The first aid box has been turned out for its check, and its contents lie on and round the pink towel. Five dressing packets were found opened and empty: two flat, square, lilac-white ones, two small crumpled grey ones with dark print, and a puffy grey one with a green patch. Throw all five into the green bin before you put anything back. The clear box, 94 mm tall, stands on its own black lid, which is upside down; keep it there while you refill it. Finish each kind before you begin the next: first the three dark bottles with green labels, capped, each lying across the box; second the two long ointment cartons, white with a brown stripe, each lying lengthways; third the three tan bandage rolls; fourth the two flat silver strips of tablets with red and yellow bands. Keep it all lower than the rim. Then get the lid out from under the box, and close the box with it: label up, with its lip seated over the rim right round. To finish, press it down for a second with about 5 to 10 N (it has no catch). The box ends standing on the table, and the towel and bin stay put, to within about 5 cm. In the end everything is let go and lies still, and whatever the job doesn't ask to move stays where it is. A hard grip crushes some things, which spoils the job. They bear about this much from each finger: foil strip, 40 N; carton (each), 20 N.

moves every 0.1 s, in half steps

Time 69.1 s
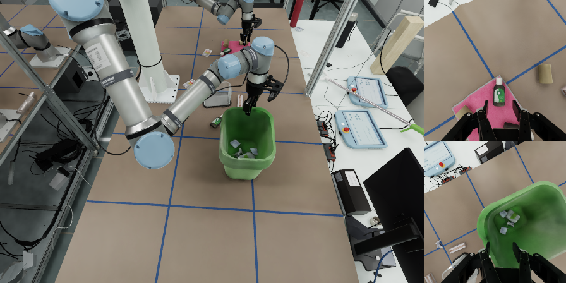C556 R548691420500600499448499414059 L567736626509599494442500419061

R633526677496480502500
R603518653497484500500
R573512613499488502500
R546508576500492500500
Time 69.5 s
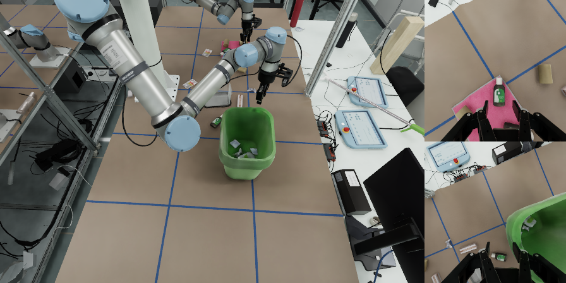C556 R561693439499600498455498411059 L567736626509599494442500419061

R524504542
R512502521
R506502509
R502502504
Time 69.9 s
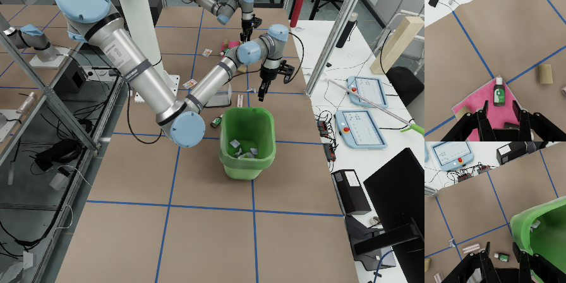C556 R563693442499600498456498410059 L567736626509599494442500419061

hold
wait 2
R507508508
R521528535499496502500
R542560578497490500500
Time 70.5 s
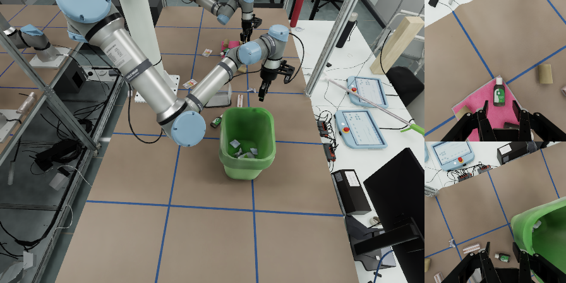C556 R565695444499600498456498410059 L567736626509599494442500419061

R560596631497484500500
R571634684497478500500
R555614658500482500500
R551634694500480500500
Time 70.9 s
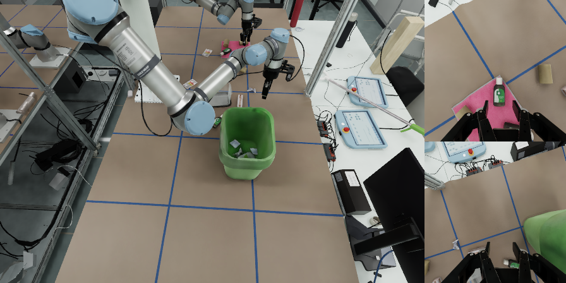C556 R572708462499600497463497407059 L567736626509599494442500419061

R538652724502476501500
R525624685500482500500
R511638717503478500500
R491646734503478500500
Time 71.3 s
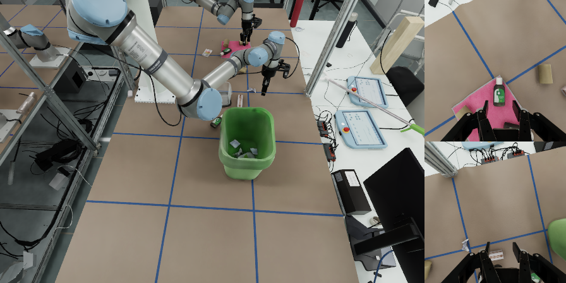C556 R576724486499600497471497404059 L567736626509599494442500419061

R487616689503482500500
R473620701503480500500
R461612695506482499500
R455602683506482499500
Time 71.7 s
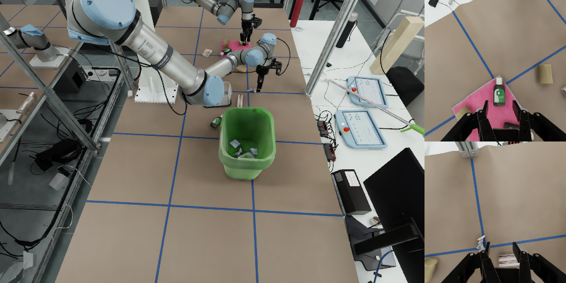C556 R573739510500600498479498402059 L567736626509599494442500419061

R457582650504486501500
R468554603503490500500
R479532562
R488516533
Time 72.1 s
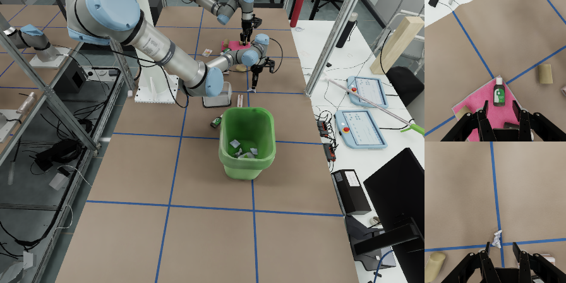C556 R569747524500600500484500401059 L567736626509599494442500419061

R494508515
R497502508
hold
hold
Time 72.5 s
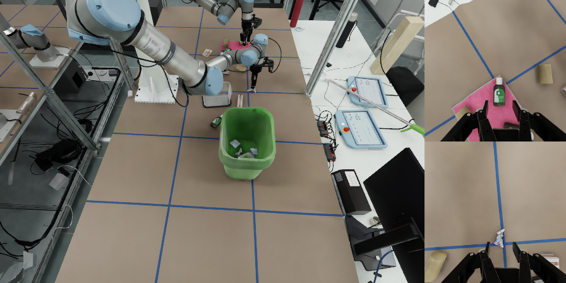C556 R568748526500600500485500401059 L567736626509599494442500419061

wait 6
R502502497
R501502496
R502502497
R501502496
hold
hold
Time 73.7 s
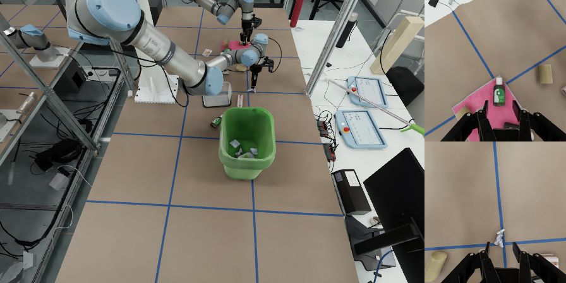C556 R569748526500600500485500401059 L567736626509599494442500419061

hold
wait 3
R499512504500504500500
R496524505500508500500
R495534506500510500500
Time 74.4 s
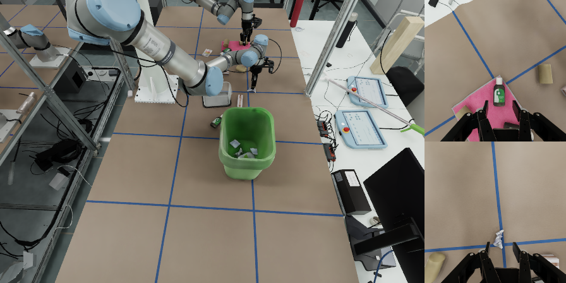C556 R569749525500600500483500401059 L567736626509599494442500419061

R493536510500510500500
R493540512500508500500
R494540511500506500500
R496538509
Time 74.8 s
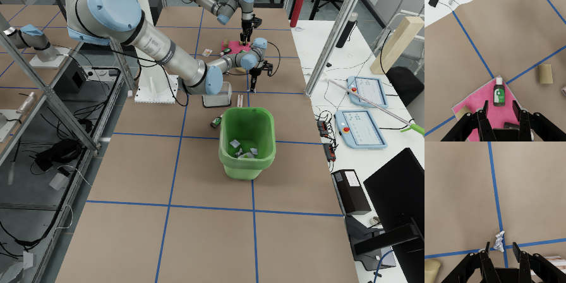C556 R568754526500600500479500402059 L567736626509599494442500419061

R497534508
R497530508
R497524508
R497518508
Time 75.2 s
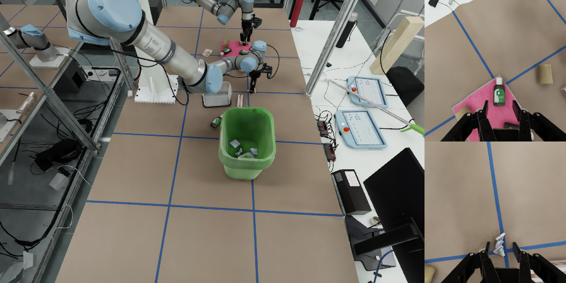C556 R568758526500600500479499402059 L567736626509599494442500419061

R497512508
R497508508
R497504508500500500460
R498502509500498500460
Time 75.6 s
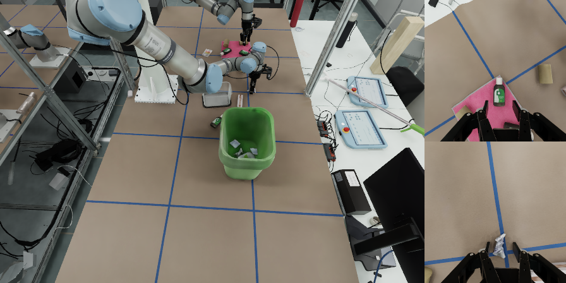C556 R568759525500600499479499402059 L567736626509599494442500419061

R498500509500498500460
R498500509
R497500508503496500462
R498500506503496500477
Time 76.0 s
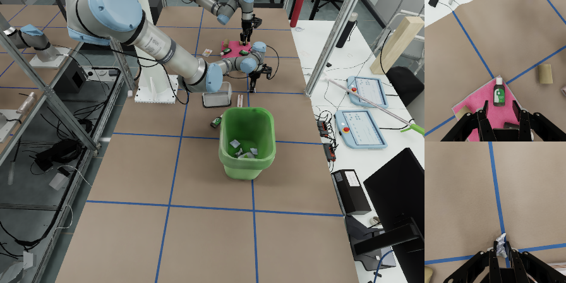C556 R568759526500600500479500402027 L567736626509599494442500419061

R498500503500496500482
R499500502500496500482
R498488499500498500482
R500476497
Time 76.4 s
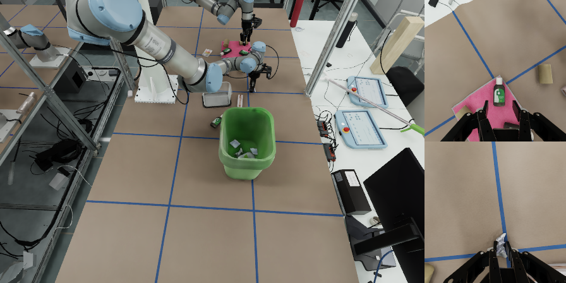C556 R568759527500600500481500402027 L567736626509599494442500419061

R500464497
R500458493
R504454491
R504452491
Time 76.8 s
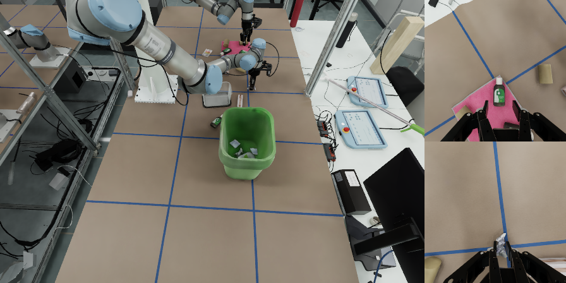C556 R567754528500600501482500402027 L567736626509599494442500419061

R504464491
R504476491
R504486491
R506494492
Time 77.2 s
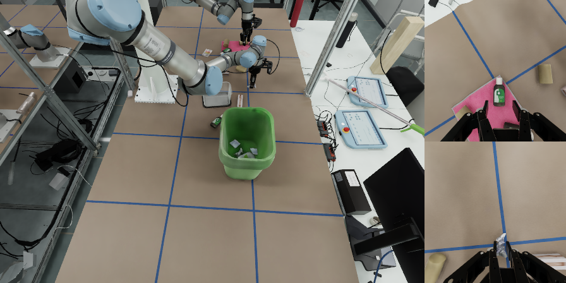C556 R567751527500600500482500402027 L567736626509599494442500419061

R505498494
R504500495
R502502497
hold
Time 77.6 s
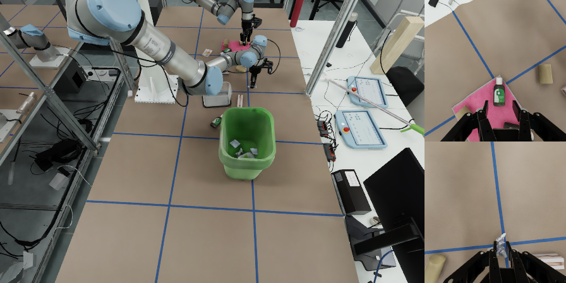C556 R568750527500600500481500402027 L567736626509599494442500419061

hold
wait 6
R503494492500502500490
R516480465499510502490
R534456421497524500490
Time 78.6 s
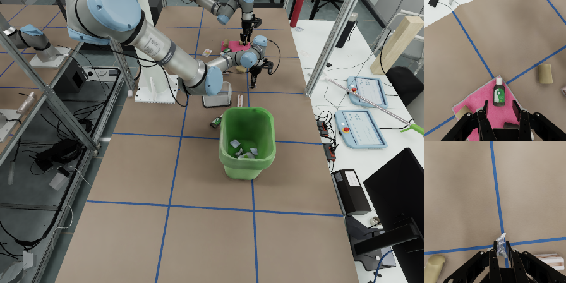C556 R569750525500600500480500402027 L567736626509599494442500419061

R555428364494540501490
R568396309493556500490
R571364259493570500490
R554386299494558498490
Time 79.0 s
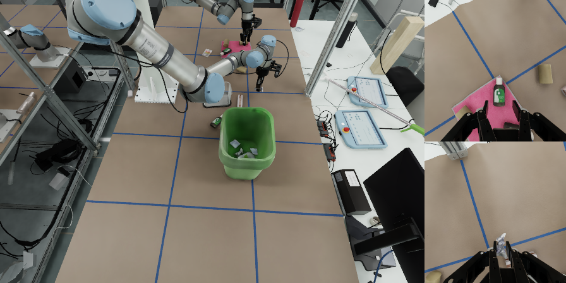C556 R576739506500600498461498408027 L567736626509599494442500419061

R544364269496568499490
R527398329496550499490
R518370290496564499490
R501342252497578498490
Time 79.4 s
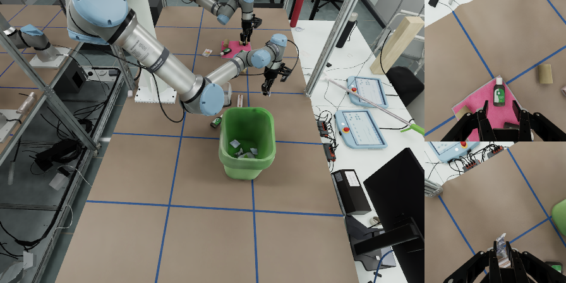C556 R580725482499600496439496421027 L567736626509599494442500419061

R496368293498564499490
R476342263500576497490
R474384327500556497490
R453360301501568498490
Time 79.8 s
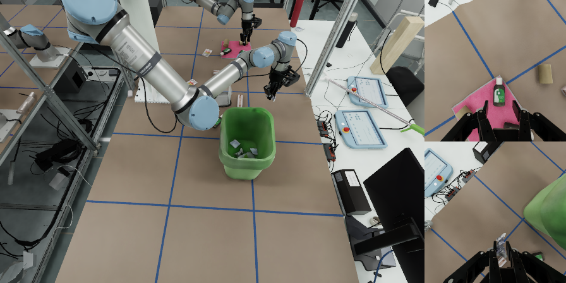C556 R579708456499600495419496441027 L567736626509599494442500419061

R427344282502578497490
R436370321501566498490
R413358312502572497490
R396358317504574498490
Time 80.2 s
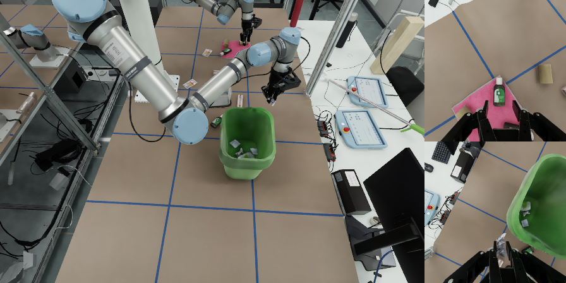C556 R571691433499600496406498467027 L567736626509599494442500419061

R414388357504558498490
R403390362505560496490
R400400376505556496490
R403410392505552496490
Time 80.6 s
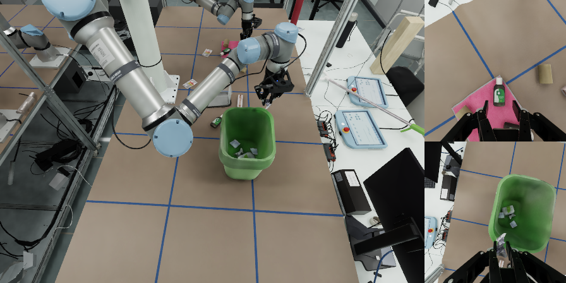C556 R560678415499600499400499492027 L567736626509599494442500419061

R418428415504542498490
R443450443503528500490
R465470467503518500490
R481484481502510501490
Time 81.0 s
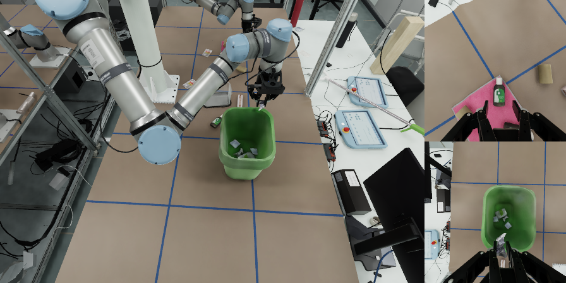C556 R552671407500600500400500505027 L567736626509599494442500419061

R490492490
R495496494
R496496495
R497498498
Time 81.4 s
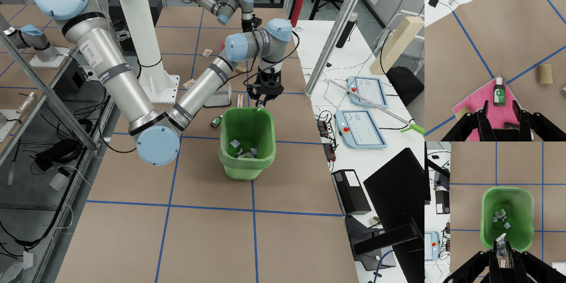C556 R552670406499600500400499507027 L567736626509599494442500419061

hold
hold
hold
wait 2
R502500501498498499534
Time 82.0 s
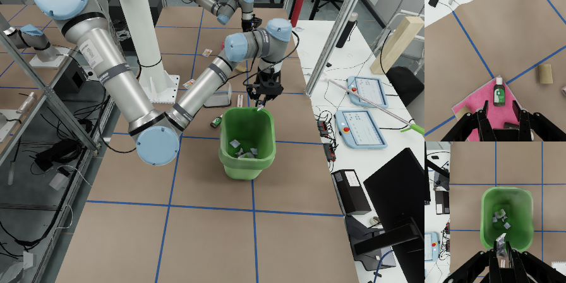C556 R551670406499600500400499508027 L567736626509599494442500419061

R502498501498498499534
R502498501498498499534
R502498501500500500534
R500498503500500500526
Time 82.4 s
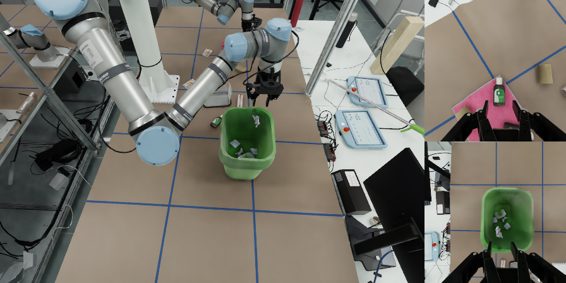C556 R551670406500600500400500507055 L567736626509599494442500419061

R500498503500500500511
hold
hold
hold
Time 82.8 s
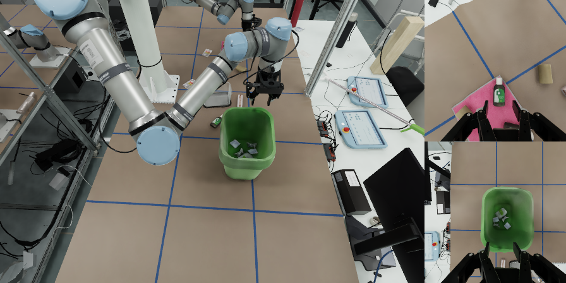C556 R551669406500600500400500507061 L567736626509599494442500419061

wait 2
L501512498
L501524498
L501536498500502500500
L501544496
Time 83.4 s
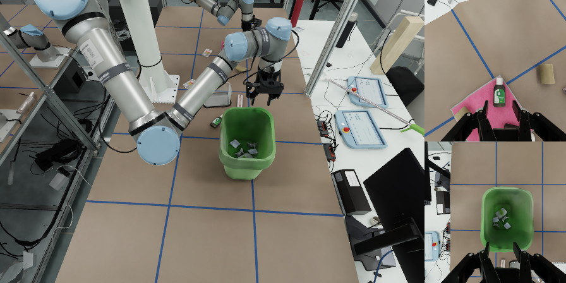C556 R551669406500600500400500507061 L568738627509599494442500419061

L501548496
L501538496
L501538496500502500500
L501540496
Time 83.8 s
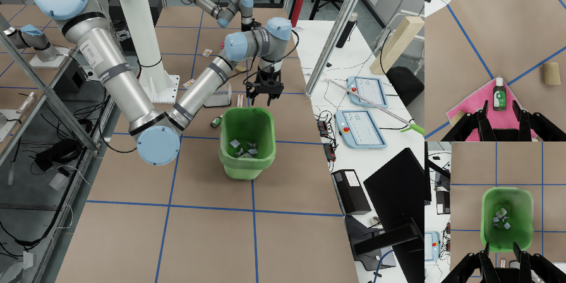C556 R551669406500600500400500507061 L568743626509599494441500419061

L501542496
L501546496500504500500
L501548496
L501538496
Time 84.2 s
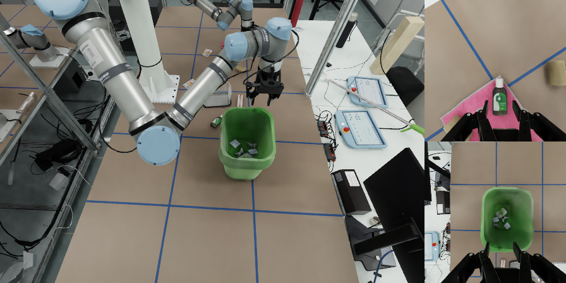C556 R551669407500600500400500507061 L568749626509599494440500420061

L502538497
L502540497
L502536497
L502534497
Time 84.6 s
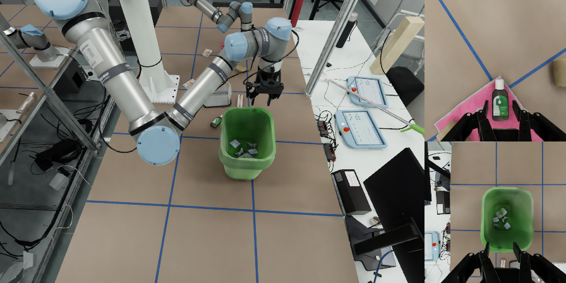C556 R551669406500600500400500507061 L568753626508599494440500420061

L502530497
L502524497
L502520497
L502516497
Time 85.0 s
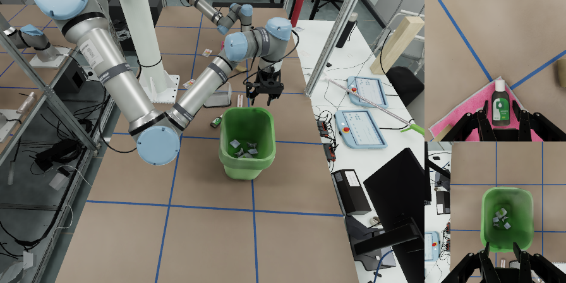C556 R551669406500600500400500507061 L568756626508599494440500420061

L502512497
L501508496500500500468
L500504497500498500468
L500502497500498500468
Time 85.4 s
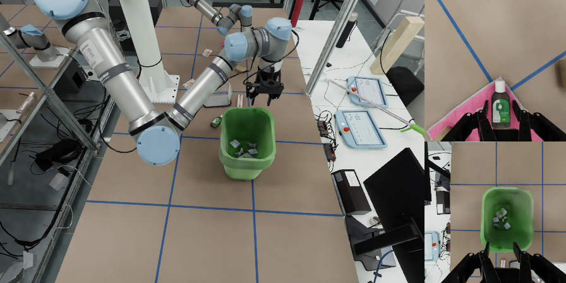C556 R551669406500600500400500507061 L568757625508599494440500420056

hold
L501500498500498500477
L501500498500496500488
L501488498500498500489
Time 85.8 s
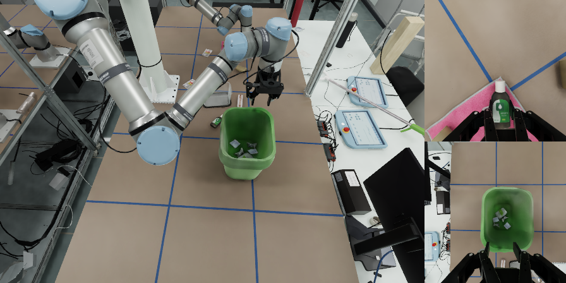C556 R551669406500600500400500507061 L568757625509599494441500419040

L500476500500498500489
L500464500
L500454500
L500460503
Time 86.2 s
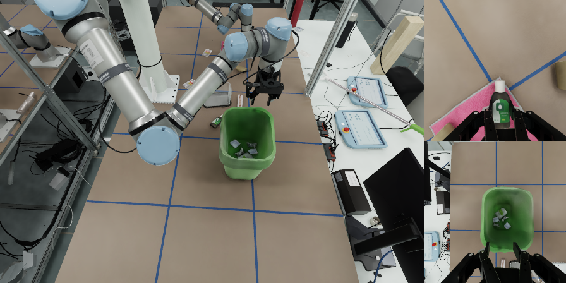C556 R551669406500600500400500507061 L568754625509599494441500419040

L499460504
L499458504
L501454506
L502450504
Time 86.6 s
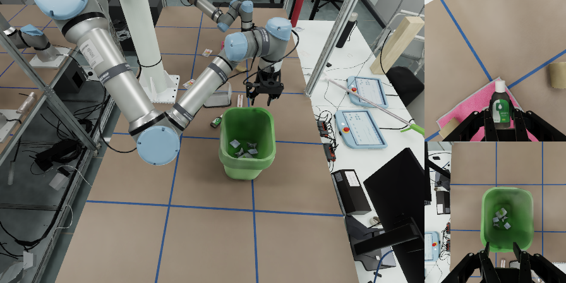C556 R551669406500600500400500507061 L568749625509599494441500419040

L502458504
L500470503
L500482503
L499490504
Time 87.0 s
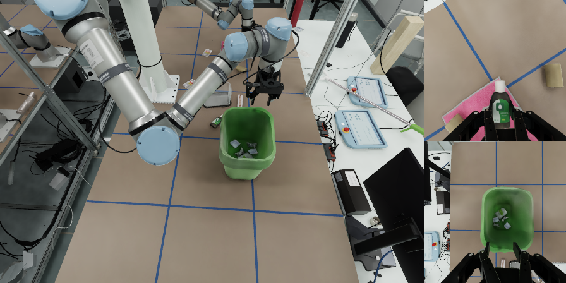C556 R551669406500600500400500507061 L568745625509599494441500419040

L499494504
L499496504
L500496503
L500498503
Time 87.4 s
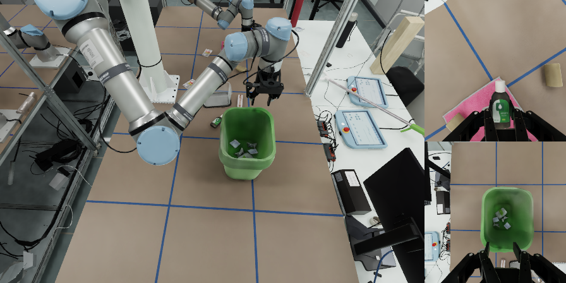C556 R551669406500600500400500507061 L568745625509599494441500419040

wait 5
L494502468500506503490
L470502386497520510490
L430496265493544522490
L432498279493540522490
